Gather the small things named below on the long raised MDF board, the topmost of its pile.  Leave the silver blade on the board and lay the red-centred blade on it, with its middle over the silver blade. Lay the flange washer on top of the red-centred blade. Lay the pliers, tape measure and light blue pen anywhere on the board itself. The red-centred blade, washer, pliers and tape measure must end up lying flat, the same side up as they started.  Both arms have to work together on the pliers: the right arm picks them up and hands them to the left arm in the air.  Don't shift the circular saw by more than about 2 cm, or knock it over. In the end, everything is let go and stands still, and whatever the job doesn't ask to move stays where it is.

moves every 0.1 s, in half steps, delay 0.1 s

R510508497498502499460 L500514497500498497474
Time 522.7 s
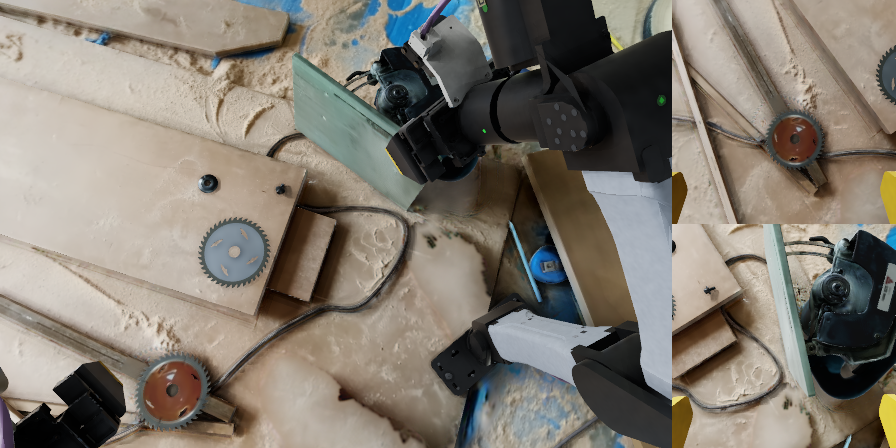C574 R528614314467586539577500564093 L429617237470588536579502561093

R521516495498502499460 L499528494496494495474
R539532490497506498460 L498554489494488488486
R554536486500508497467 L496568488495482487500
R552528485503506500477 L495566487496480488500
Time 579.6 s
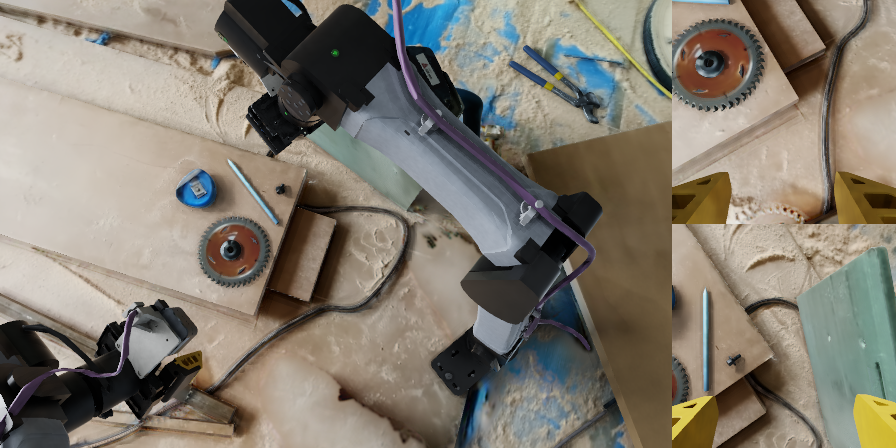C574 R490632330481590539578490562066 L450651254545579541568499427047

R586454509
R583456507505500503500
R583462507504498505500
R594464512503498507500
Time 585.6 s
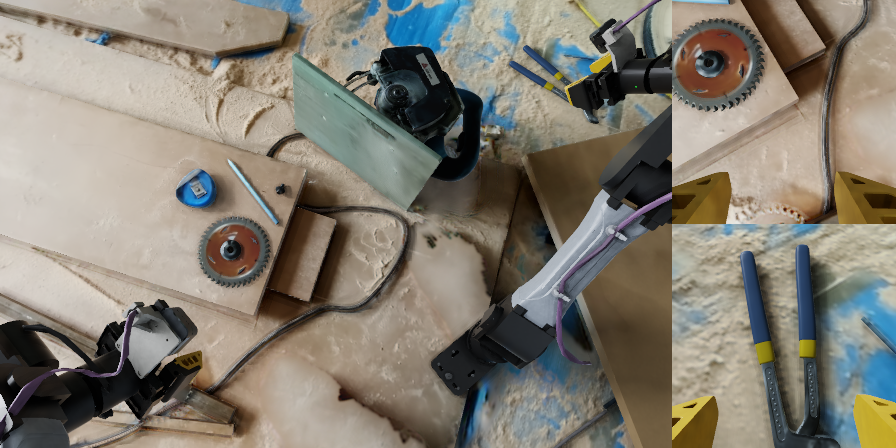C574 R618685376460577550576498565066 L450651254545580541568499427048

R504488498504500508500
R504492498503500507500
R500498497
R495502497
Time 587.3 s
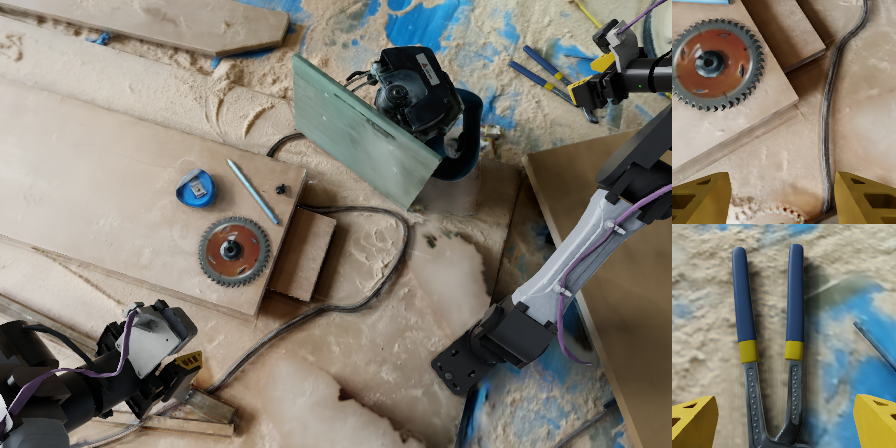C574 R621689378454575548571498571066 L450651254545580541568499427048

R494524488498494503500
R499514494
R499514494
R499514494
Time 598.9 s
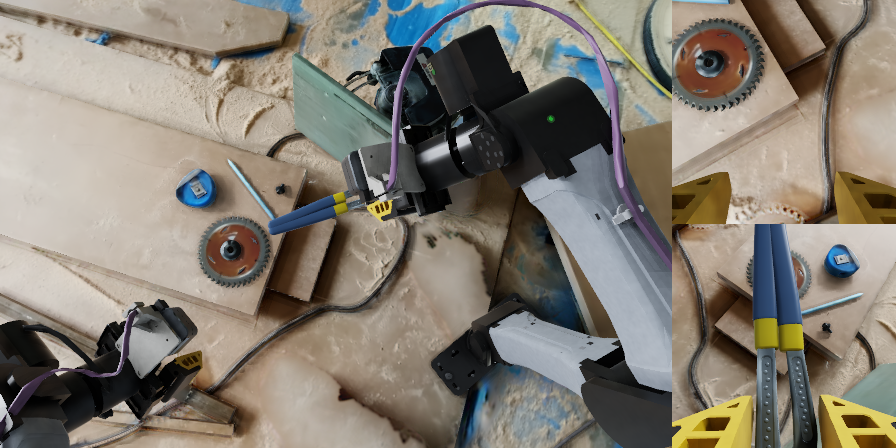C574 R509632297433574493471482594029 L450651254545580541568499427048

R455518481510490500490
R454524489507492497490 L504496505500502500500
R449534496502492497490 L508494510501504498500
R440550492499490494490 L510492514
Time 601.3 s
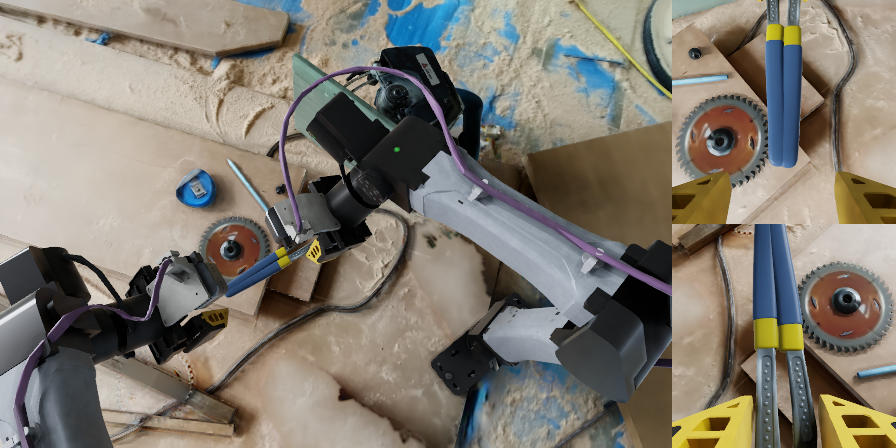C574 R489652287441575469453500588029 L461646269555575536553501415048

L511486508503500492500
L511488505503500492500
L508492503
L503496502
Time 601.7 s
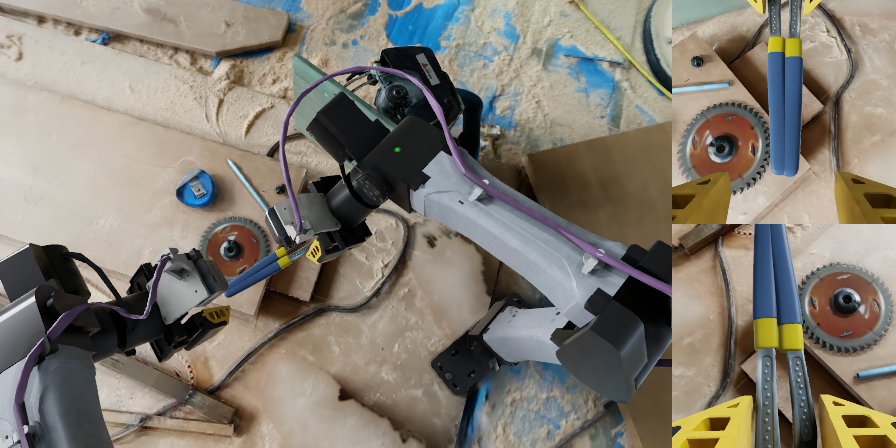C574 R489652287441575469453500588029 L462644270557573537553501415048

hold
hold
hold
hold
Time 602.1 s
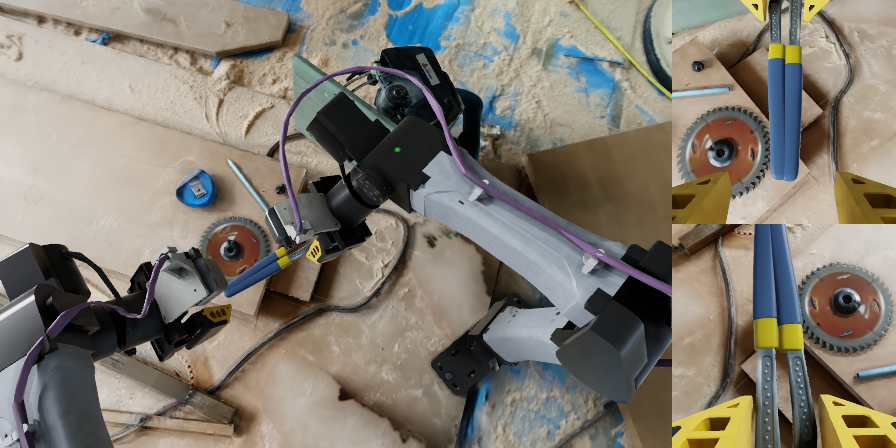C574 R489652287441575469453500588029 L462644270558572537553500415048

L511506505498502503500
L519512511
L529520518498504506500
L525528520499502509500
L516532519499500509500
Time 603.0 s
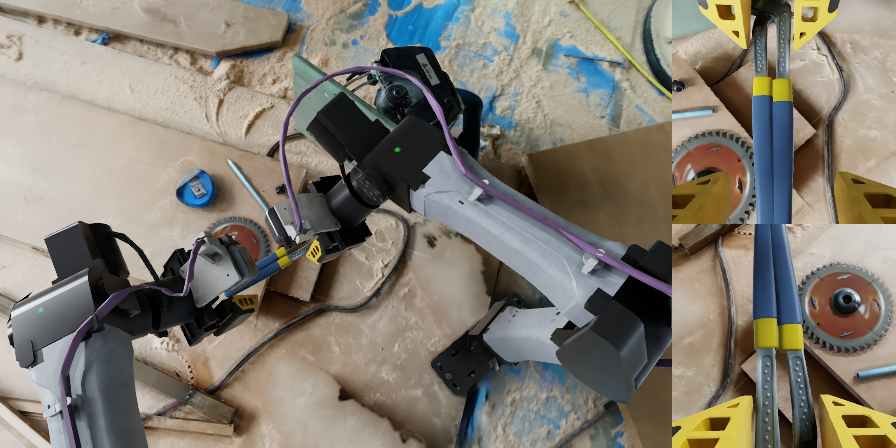C574 R489652287441575469453500588029 L471647274561572533550497414048

L496526509502498511500
L495528507502498511500
L498530506502498511500
L495526507502498511500
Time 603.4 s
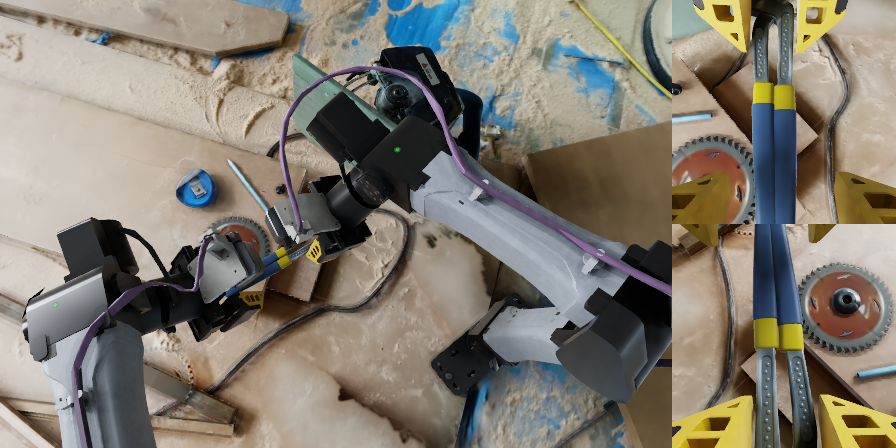C574 R489652287441575469453500588029 L472649275561572533551496414048

L492520504504498512500
L488516504504498512500
L487516501504500512500
L488514499504500512500
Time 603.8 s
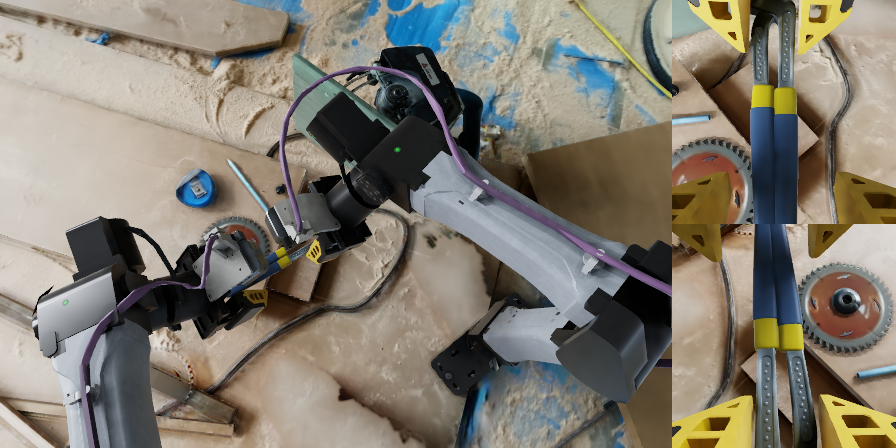C574 R489652287441575469453500588029 L473650275561572533551496414048

L488514499504500512460
L488510499503500510460
L493502500504500508473
L494502498503500507478
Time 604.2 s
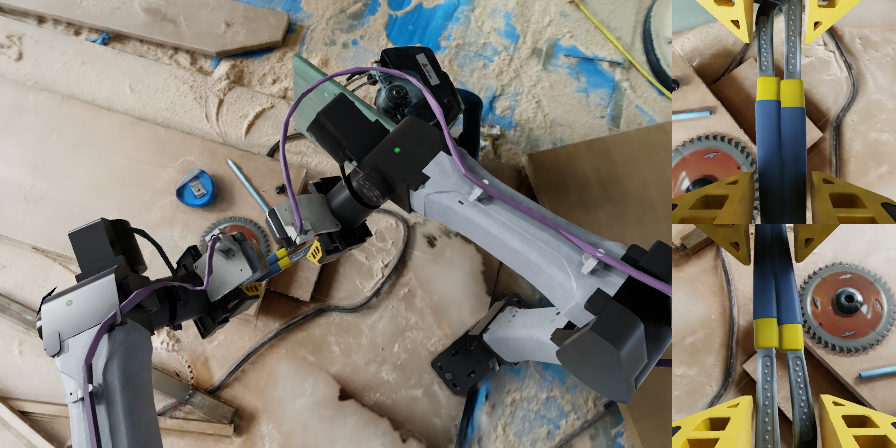C574 R489652287442575469453500588029 L472652275559573533551498414023

L494502498503500507478
L494500498501500506478
L494500498501500506490
L494500498
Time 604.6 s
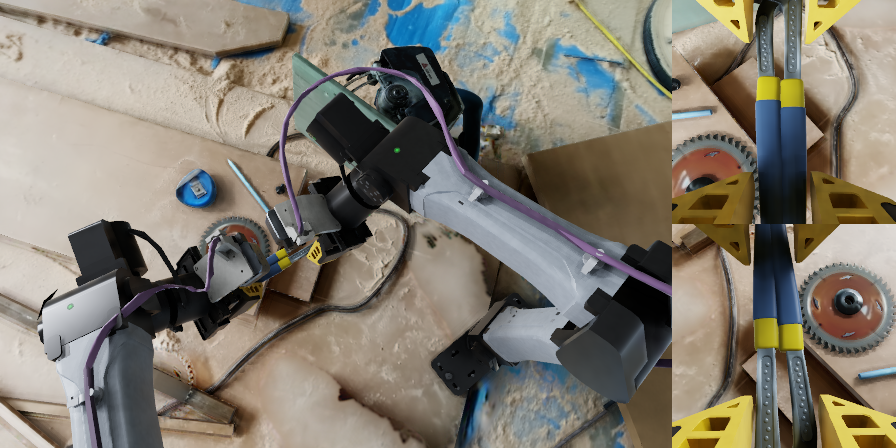C574 R489652287442575469452500588029 L472652275559574534552498414023

L496500499
hold
hold
hold
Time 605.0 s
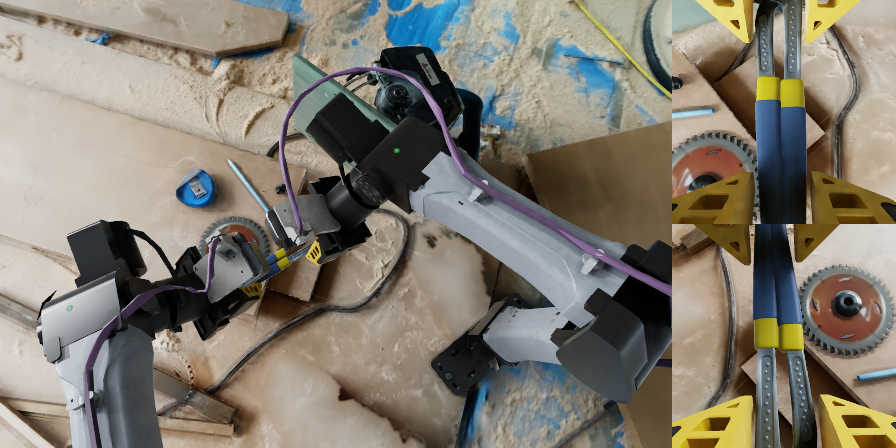C574 R489652286441575469452499588029 L472651275558574534552499415023

R502500501500502497524
R502500501500502497524
R502500501501500498516
L513486506505500489490
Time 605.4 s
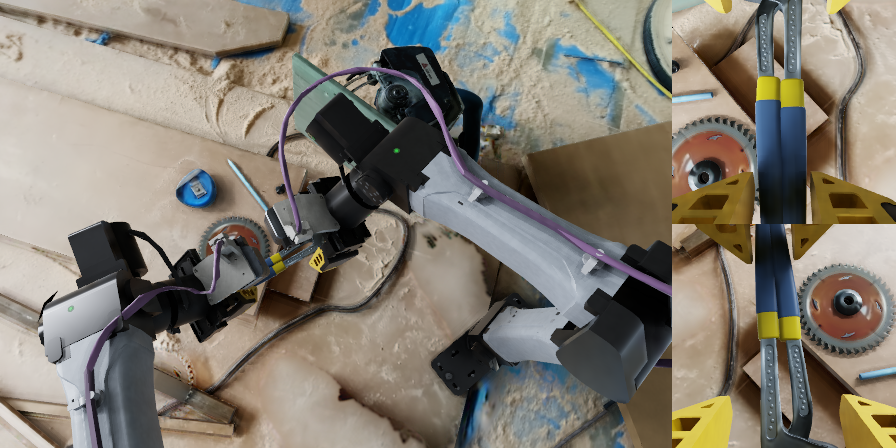C574 R488652286441575469454501589052 L470654274553579532551501414023

L514482508505500486490
L514482508505500486490
L514482508505500486490
L514484508506500487490
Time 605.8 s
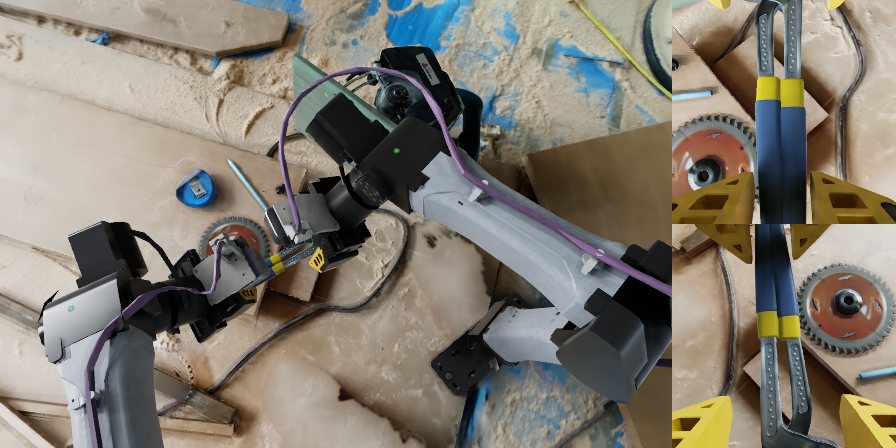C574 R488652286441575469454501589052 L470654274553578532551501414023

R507492505 L513486506504500491490
R511484508 L508490506503500492490
R528466515 L502492504
R545454519 L500496503
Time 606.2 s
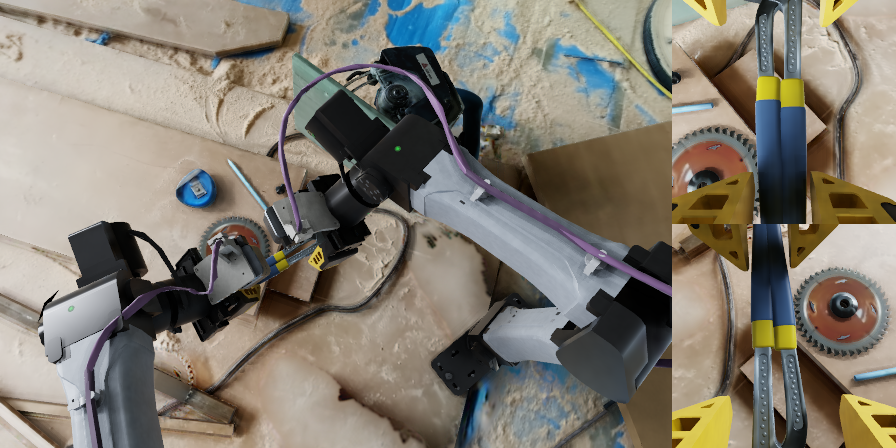C574 R489650288440574470453498588052 L471652275557575534551500414023

R557444520 L488496506501496498490
R560442512495496497500 L476498510501492498490
R552458500493494495500 L449498518505484493490
R541476490489494495500 L424502525506476492490
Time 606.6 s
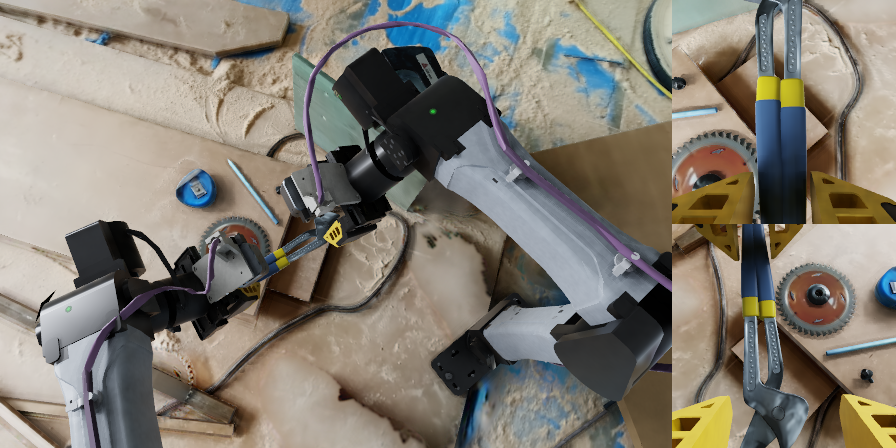C574 R495640294439575474455494589052 L471651276557574536552501415023

R529494483487494494500 L426508526506476492490
R518500485487496494500 L424514532506476492490
R511504488489498495500 L421514535507476490490
R507506490490498498500 L410512542510472490490
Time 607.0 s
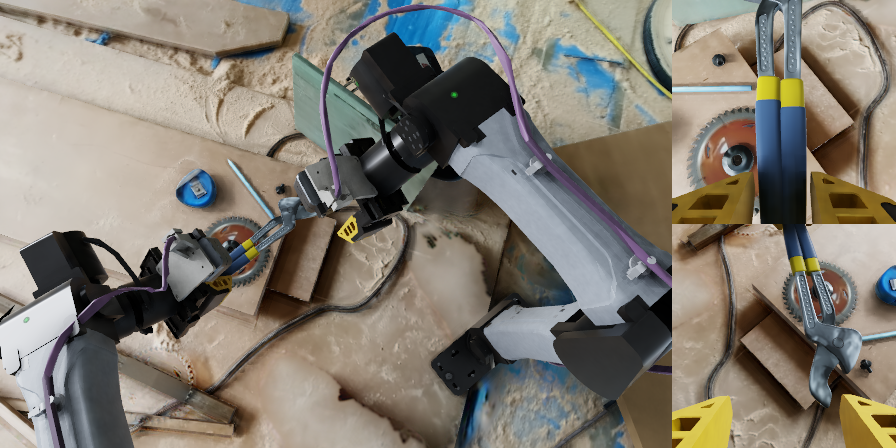C574 R499637293440575473453495588052 L459651279555570545563500423023

R505508493490498498500 L427512534507478493490
R505508493490500498500 L430514534507478493490
R503508495491500496500 L426514539507476493490
R502508497491500496500 L411518543507470493490
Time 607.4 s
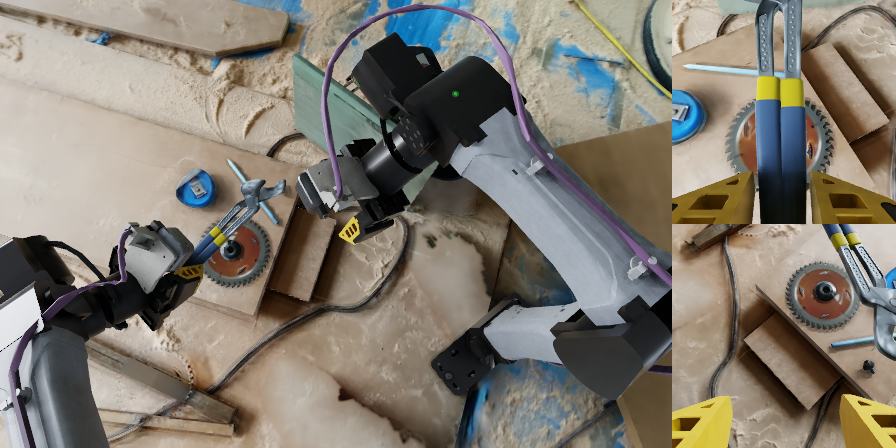C574 R499637293440575472453496588052 L449652282552567553571500430023

R501508498492500497500 L424516535506476495490
R501504498 L423520536505474496490
L421522540504474498490
L407528545506470499490
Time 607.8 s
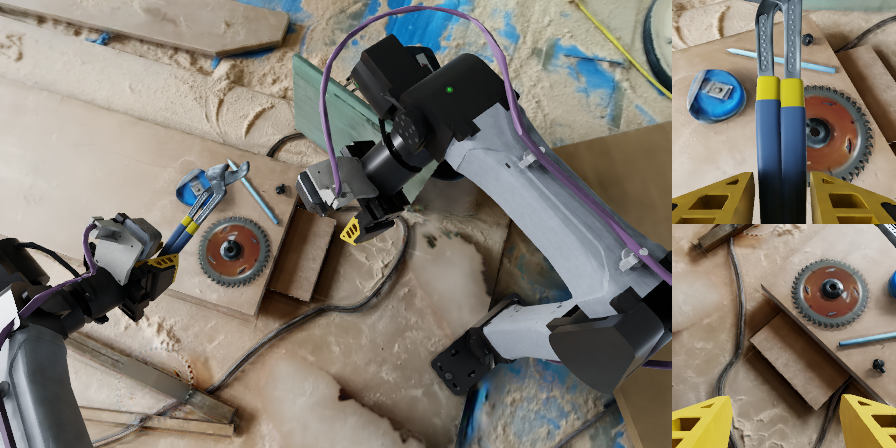C574 R499638293442575469453500588052 L438654287547564561580498440023

L421526535504474501490
L421534535500474503490
L418538540498472506490
L406550547494468508490
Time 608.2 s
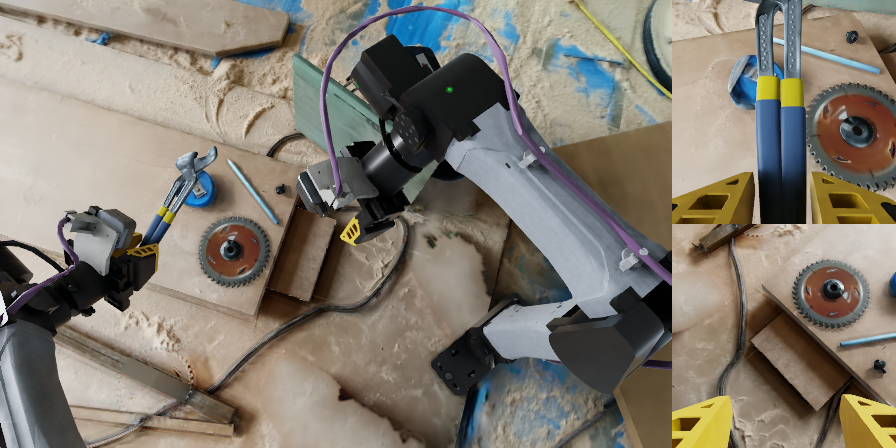C574 R499638292442575469453500588052 L430657291541562566586496450023

L417546535493472510490
L417556532489470516490
L417566535483470520490
L427556532485474521490
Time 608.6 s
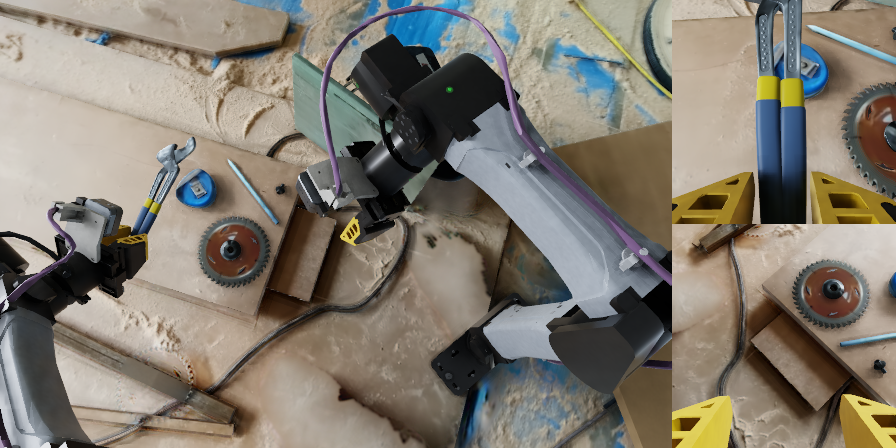C574 R499638292442575469453500588052 L422663295534566567591494460023

L437568527488480521490
L450572519489484519490
L457572519493488517490
L465574515494490515490
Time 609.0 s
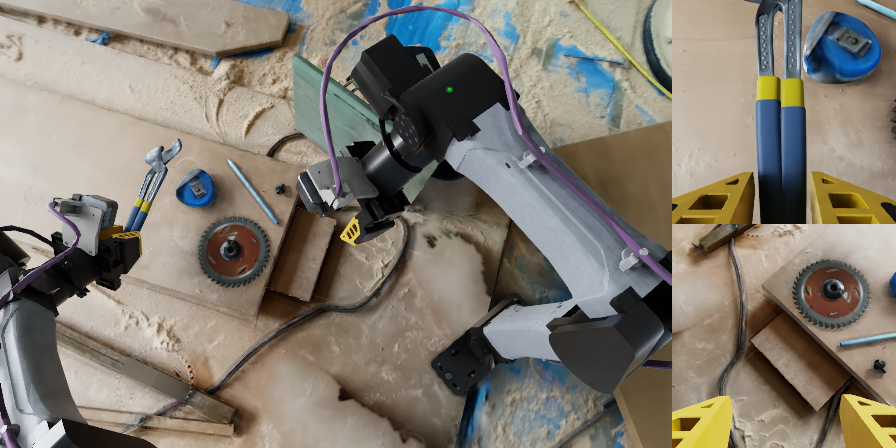C574 R499638292442575469453500588052 L417670297527570566594495466023

L473564510495492514490
L478554507495494514490
L481544506495494514490
L481542506495494511490
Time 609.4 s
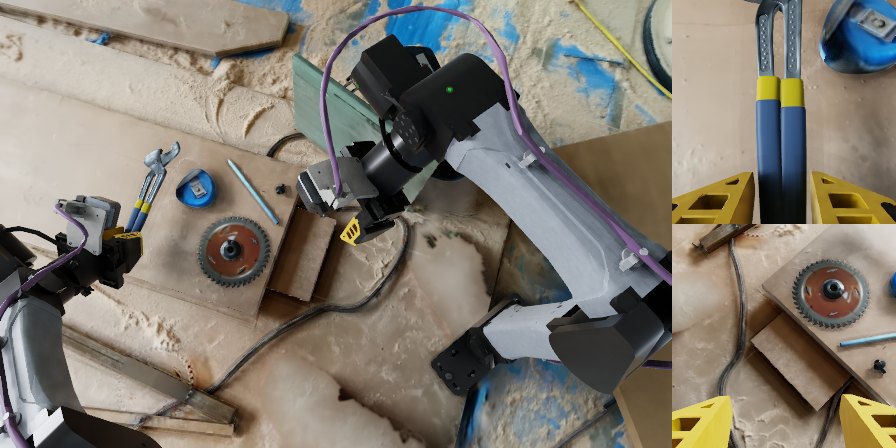C574 R499638292442575469453500588052 L415673298526570567594496467023

L485542504495494511490
L485540504493494510490
L485548504493494510490
L485548504494496508490
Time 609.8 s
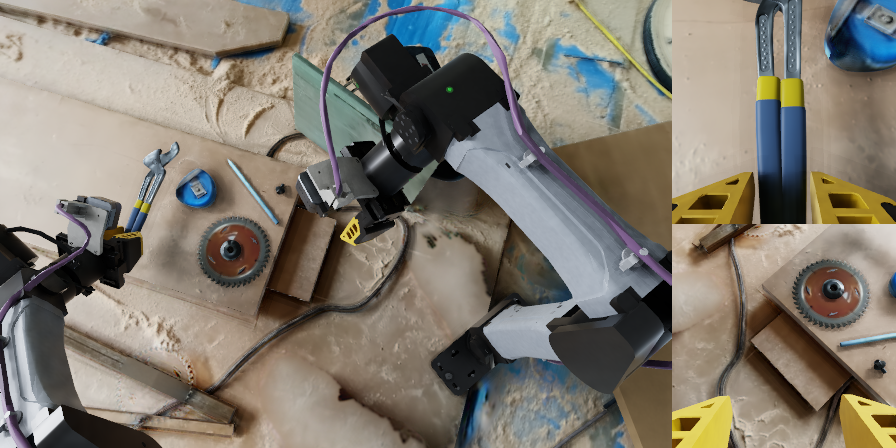C574 R499638292442575469453500588052 L415674298524571567595498468023

L489540502497496508490
L489526502498498506490
L489514505500498507520
L488508506500498507520
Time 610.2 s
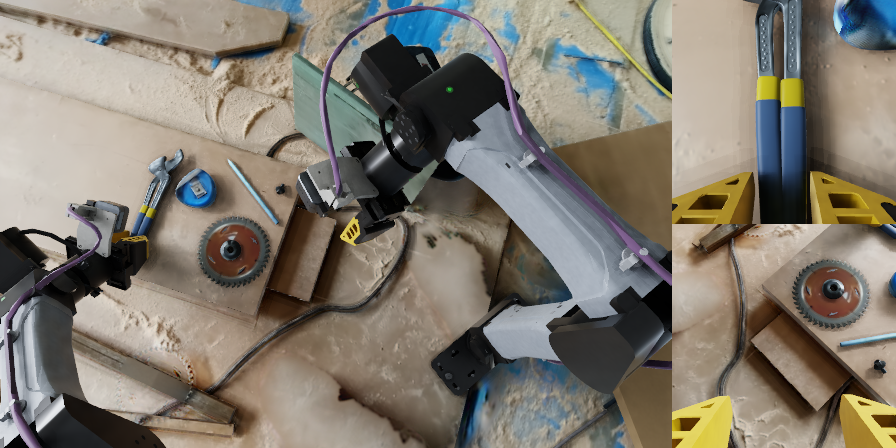C574 R499638292442575469453500588052 L415680298523572565595497469025

L489508505500498507517
L493510500
L496502499
L497492498
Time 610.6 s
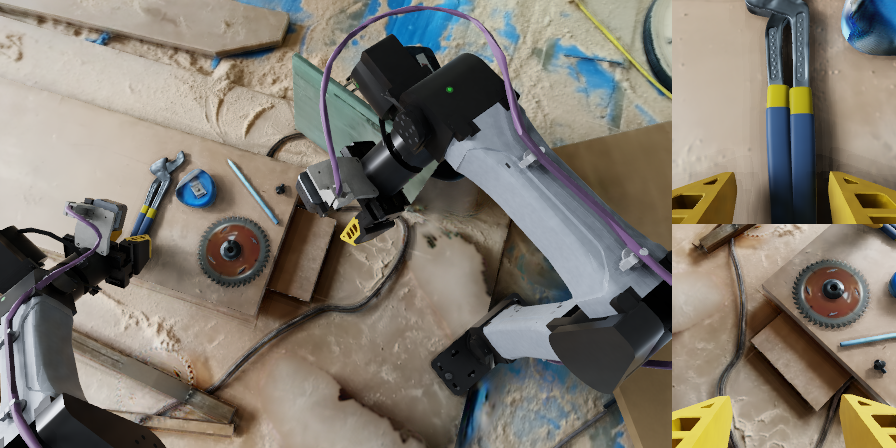C574 R499638292442575469453500588052 L414679299522571567595500469042

L497466498
L496446495
L496440495
L499436492
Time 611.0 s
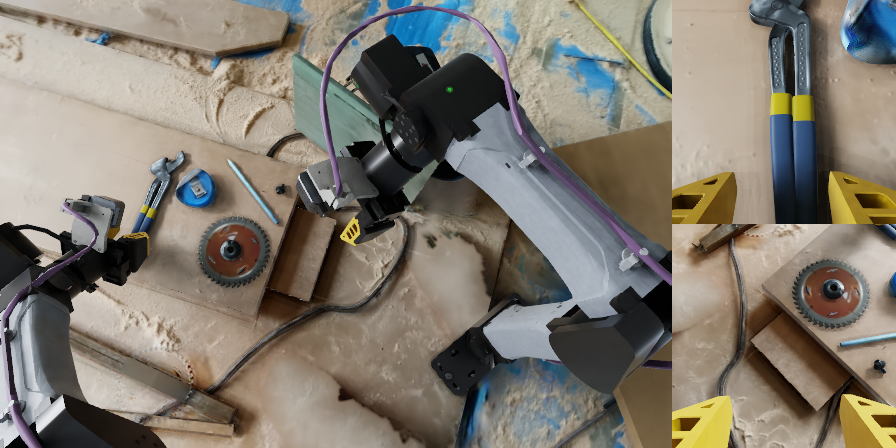C574 R499638292442575469453500588052 L413676300522571567595500469042

L501436488
L501434488
L501434488
L501436488
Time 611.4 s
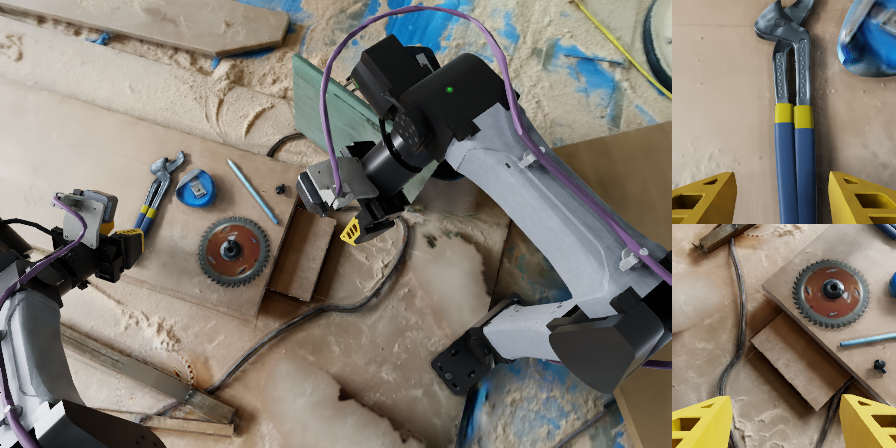C574 R499638292442575469453500588052 L413672300523572566595498469042

L501438488
L501438488
L501440488
L500438490499498504500
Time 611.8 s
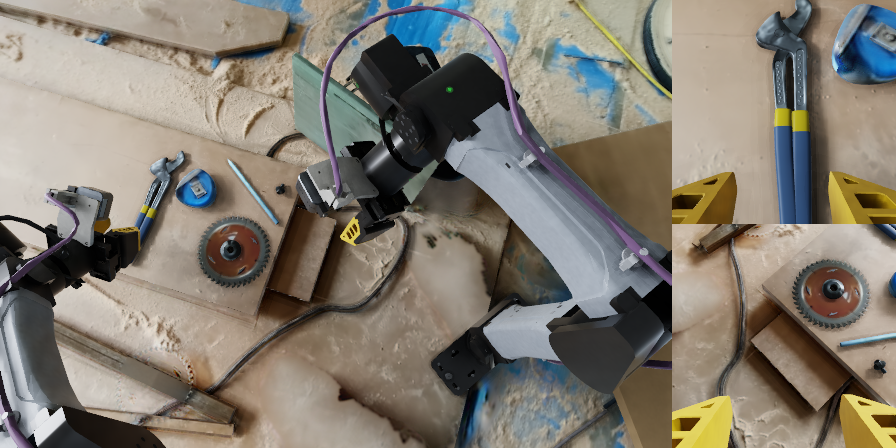C574 R499638292442575469453500588052 L413669300523572565595498469042

L500444490500498507500
L500450490500498507500
L501456488499498504500
L501458488
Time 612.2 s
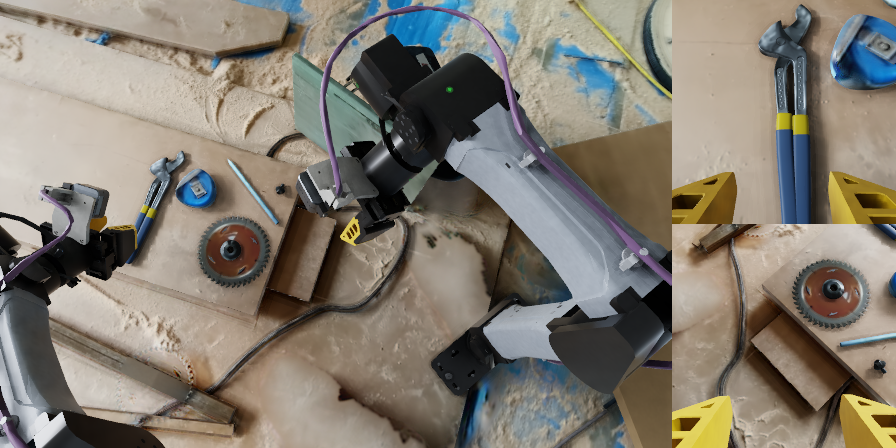C574 R499638292442575469453500588052 L413667300523572565595498469042

L500460490499498504500
L500458490500498507500
L497462493500498507500
L496474495501498506500
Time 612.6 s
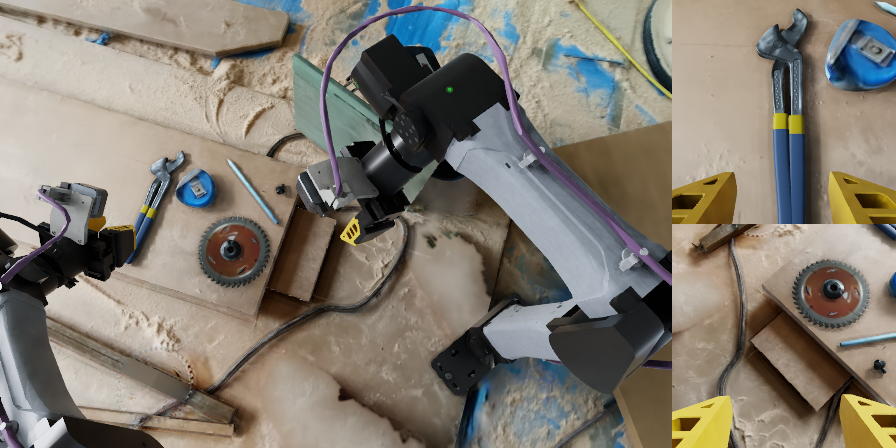C574 R499638292442575469453500588052 L414663299522572566595499469042

L495492497
L498510496
L498514496
L500512497
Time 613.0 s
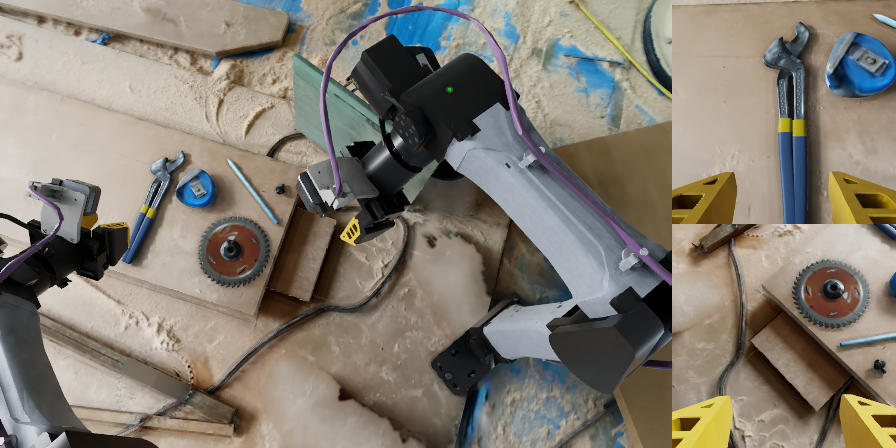C574 R499638292442575469453500588052 L413660299521572566595501469042

L500512497
L500512497
L501510498
L501510498
L501510498
L501510498
L501510498
L500508500
L499506502
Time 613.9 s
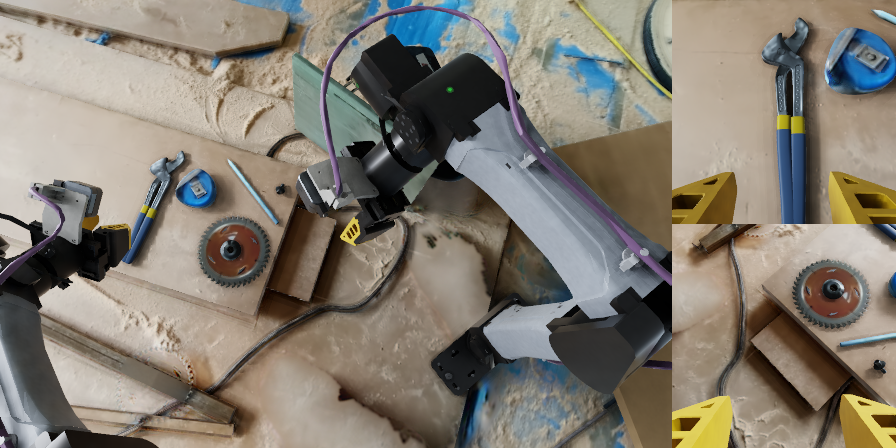C574 R499638292442575469453500588052 L414661298521572566595500469042

L499504502
L499504502
L499504502
L499502502
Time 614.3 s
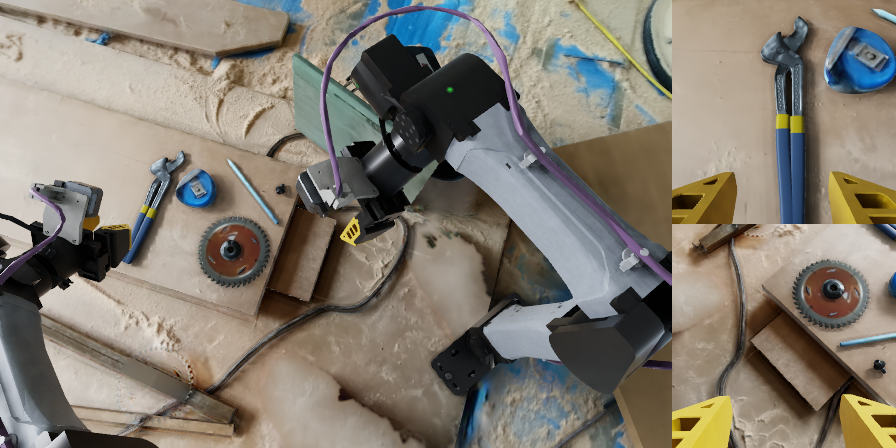C574 R499638292442575469453500588052 L414661298521573566595500469042

L498502503
hold
hold
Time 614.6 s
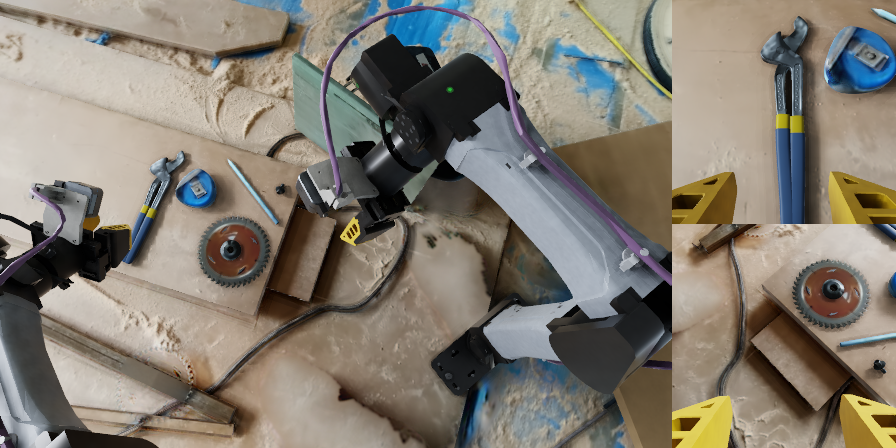C574 R499638292442575469453500588052 L414661298521573566595500469042

done
